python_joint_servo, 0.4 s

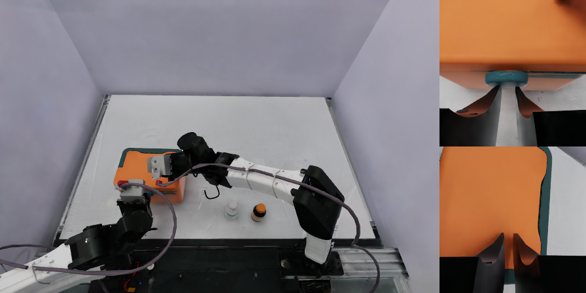R joints 57 109 82 -1 -18 -47, 281 173 172, 20 87 -44, 83 9 55, 6. L joints -63 23 22 -39 -56 -34, 181 233 131, 94 -1 -35, -2 -100 -1, 14. Camera -96 9 839, 56 -2 -83, -2 -100 2
right.servo_j([0.999, 1.894, 1.426, -0.014, -0.319, -0.818])
right.gripper.move(0.006)
left.servo_j([-1.102, 0.396, 0.375, -0.673, -0.974, -0.599])
left.gripper.move(0.014)

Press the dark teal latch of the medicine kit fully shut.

right.servo_j([0.942, 1.734, 1.453, -0.294, -0.389, -0.851])
right.gripper.move(0.050)
left.servo_j([-1.536, 0.695, 0.692, -1.385, -1.209, -1.420])
left.gripper.move(0.050)
